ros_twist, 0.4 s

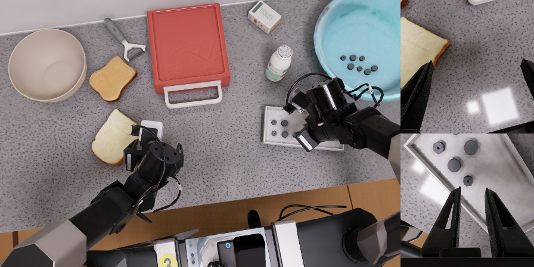R 280 -225 87, 22 16 -96, 58 -81 0, 24. L 280 126 144, 62 -16 -77, -25 -97 0, 94. Camera 109 54 987, 22 -3 -98, -15 -99 0

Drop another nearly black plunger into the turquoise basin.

right_twist: {linear: {x: -0.003, y: 0.004, z: -0.028}, angular: {x: 0.00, y: 0.00, z: 0.00}}
right_gripper: {position: 0.023}
left_twist: {linear: {x: 0.000, y: 0.000, z: 0.000}, angular: {x: 0.00, y: 0.00, z: 0.00}}
left_gripper: {position: 0.095}
